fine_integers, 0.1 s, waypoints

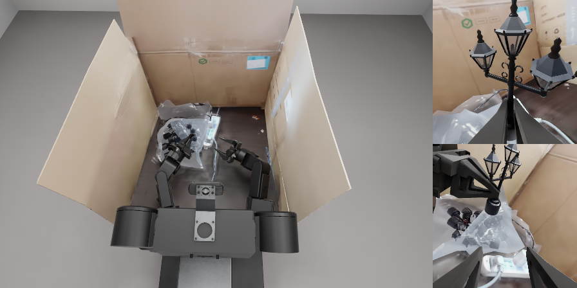R 444 -32 167, 52 86 -3, 73 -42 54, 51. L 468 95 192, 85 -51 11, -48 -85 -24, 7. Camera -139 -39 1207, 49 2 -87, 2 -100 -1
44367,-3239,16692,-14294,-14760,-19443,5131,46768,9504,19193,18066,-7452,21682,710

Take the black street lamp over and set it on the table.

44960,-2326,16938,-13847,-13664,-19061,5188,47244,9671,20708,17539,-6924,21494,0
